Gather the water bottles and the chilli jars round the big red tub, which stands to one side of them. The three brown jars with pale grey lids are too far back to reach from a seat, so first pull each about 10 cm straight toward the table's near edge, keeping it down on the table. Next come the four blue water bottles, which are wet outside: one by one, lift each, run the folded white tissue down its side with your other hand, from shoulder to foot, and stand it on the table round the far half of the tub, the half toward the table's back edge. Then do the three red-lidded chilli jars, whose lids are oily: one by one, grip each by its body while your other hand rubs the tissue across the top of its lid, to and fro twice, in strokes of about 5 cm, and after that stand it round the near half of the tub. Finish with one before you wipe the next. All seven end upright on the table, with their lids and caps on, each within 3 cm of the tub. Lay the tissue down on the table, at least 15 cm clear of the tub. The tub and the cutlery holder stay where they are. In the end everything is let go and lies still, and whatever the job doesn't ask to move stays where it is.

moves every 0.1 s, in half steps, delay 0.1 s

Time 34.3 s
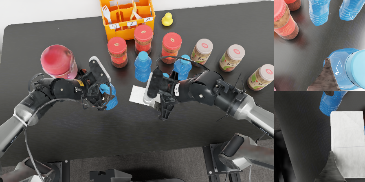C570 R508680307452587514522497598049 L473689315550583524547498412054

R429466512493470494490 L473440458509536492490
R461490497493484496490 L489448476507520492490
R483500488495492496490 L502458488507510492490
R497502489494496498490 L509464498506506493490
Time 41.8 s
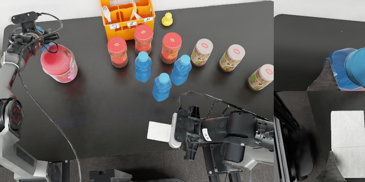C570 R523681278447585510517500599049 L411697372488579560598498521054

L501500498500500500514
L501498498500500500511
L507482485500500500507
L513468472498502499500
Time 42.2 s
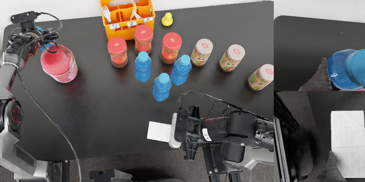C570 R523681278447585510517500599049 L410695372488578561598499521064

L540458450496508499500
L564454434494514498500
L606464417492526498500
L634472411492536500500
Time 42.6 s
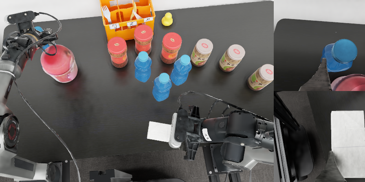C570 R523681278447585510517500599049 L415686365490577564599499517064

L651484408492544500500
L657492410492548500500
L658500412489552501508
L660506413489556501508
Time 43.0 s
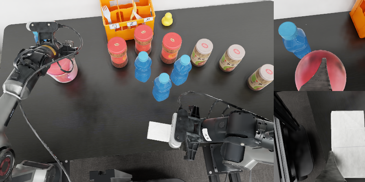C570 R523681278447585510517500599049 L439680352506577564600499493066

L660508413489558501511
L660508413491558502507
L660506413491558503510
L658504412493558504507
